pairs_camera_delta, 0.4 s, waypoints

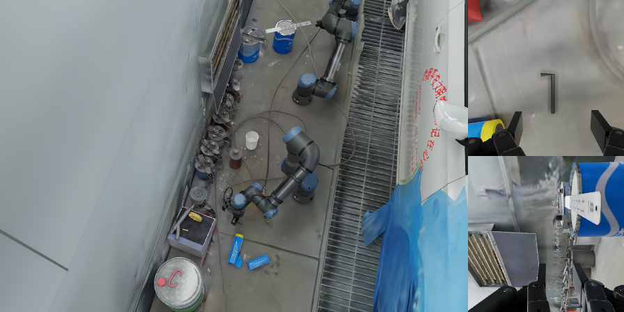R 626 -989 3022, -96 23 -16, -4 46 89, 28. L 23 382 2496, -2 45 89, 44 -80 41, 69. Camera 2482, 2 -45 -89

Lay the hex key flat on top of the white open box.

R: grip=+1 | L: position x=-3 y=+31 z=+64 rotation rx=-0.1 ry=-0.1 rz=+0.1 grip=-40
